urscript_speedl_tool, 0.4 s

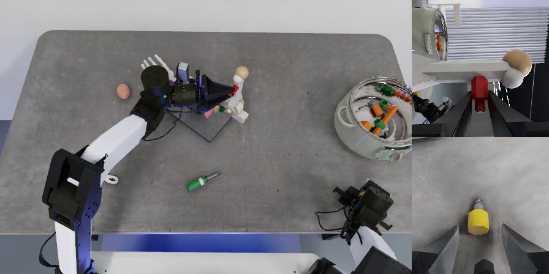R 485 908 228, 48 72 49, 74 -3 -68, 42. L 73 648 432, 100 -1 9, -1 -100 -2, 16. Camera 928, 2 90 43, 100 -2 0

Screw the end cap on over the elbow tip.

speedl(in_tool([-0.001, 0.000, 0.014, -0.01, 0.00, 0.01]), a=5) # right
rq_move(255) # right
speedl(in_tool([0.000, 0.000, 0.000, 0.00, 0.00, 0.00]), a=5) # left
rq_move(255) # left
